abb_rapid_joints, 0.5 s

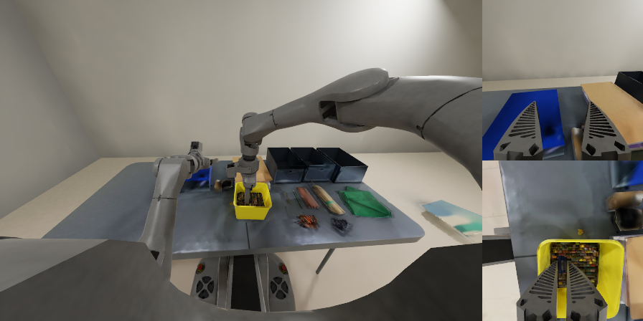R joints 19 -8 -121 -78 60 -54 44, 263 -12 102, 0 0 -100, 100 -2 0, 18. L joints 72 0 0 -118 -1 67 -1, 465 219 210, 90 -3 -44, -2 -100 1, 119. Base. Camera -242 27 619, 87 -1 -50, 0 -100 2
T_ROB_R: MoveAbsJ [18.6,-7.6,-121.3,-77.9,60.0,-53.9,44.3], vmax, fine, tool0;
T_ROB_R: g_MoveTo 18.4;
T_ROB_L: MoveAbsJ [72.2,0.4,0.3,-118.1,-0.9,66.5,-0.7], vmax, fine, tool0;
T_ROB_L: g_MoveTo 118.6;
Set_base [0.0,0.0,0.0];

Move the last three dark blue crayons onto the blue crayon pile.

T_ROB_R: MoveAbsJ [26.3,-19.5,-121.1,-89.7,64.9,-59.2,42.1], vmax, fine, tool0;
T_ROB_R: g_MoveTo 11.8;
T_ROB_L: g_MoveTo 118.5;
Set_base [0.0,-0.1,0.0];
